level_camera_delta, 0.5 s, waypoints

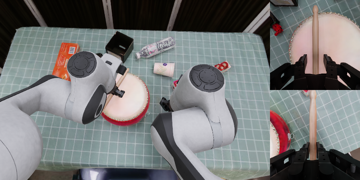R 149 664 154, 0 100 0, 87 0 -49, 15. L -86 697 260, 10 98 17, 87 -1 -49, 38. Camera 859, 1 94 35, 100 -1 0

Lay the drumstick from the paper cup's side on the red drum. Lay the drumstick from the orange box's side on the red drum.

R380500554500500500486 L409465481500500500515
